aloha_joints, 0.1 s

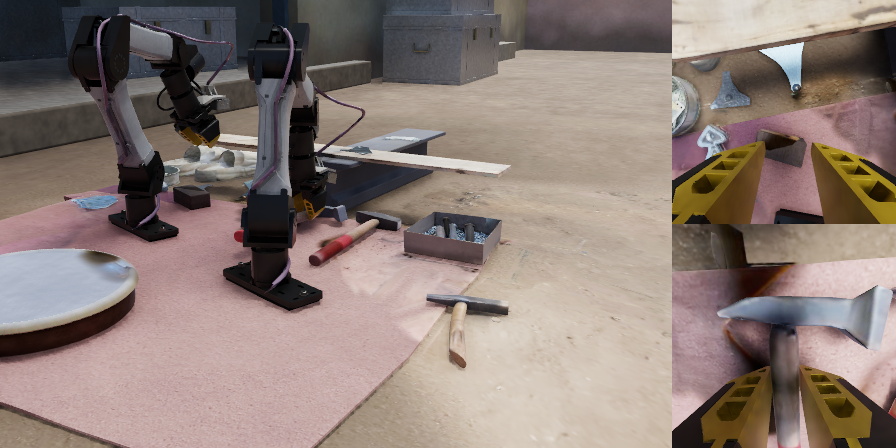R joints 43 112 74 -46 3 23, 279 18 26, 11 4 -99, 33 -94 0, 24. L joints 31 63 52 -55 10 21, 225 334 148, 42 5 -90, 14 -99 1, 44. Camera -660 -1143 454, 63 72 -29, 75 -66 0
[0.545, 1.104, 0.905, -0.965, 0.176, 0.365, 0.47, 0.748, 1.947, 1.290, -0.803, 0.046, 0.409, 0.26]

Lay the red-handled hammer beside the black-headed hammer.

[0.545, 1.104, 0.905, -0.965, 0.176, 0.365, 0.46, 0.745, 1.930, 1.302, -0.776, 0.076, 0.409, 0.00]
